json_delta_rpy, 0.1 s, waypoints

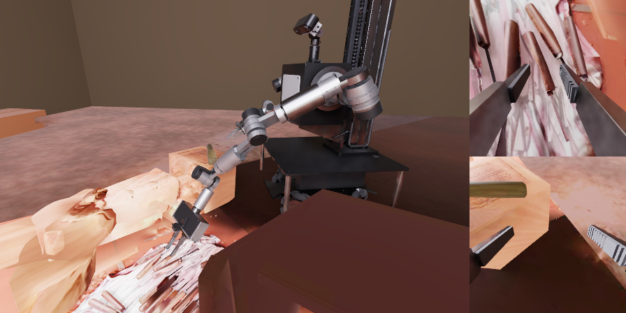R 317 -399 294, 79 0 -62, 0 -100 0, 92. L 602 270 48, 57 24 -79, 50 -86 9, 36. Camera 436 1045 702, -10 -93 -34, -99 10 0

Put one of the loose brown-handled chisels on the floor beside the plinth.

{"right": {"position": {"x": 0.0, "y": 0.1, "z": 0.0}}, "left": {"position": {"x": 0.3, "y": -1.1, "z": -3.8}, "rotation": {"roll": -0.4, "pitch": 0.1, "yaw": -0.1}, "grip": 0.37}}
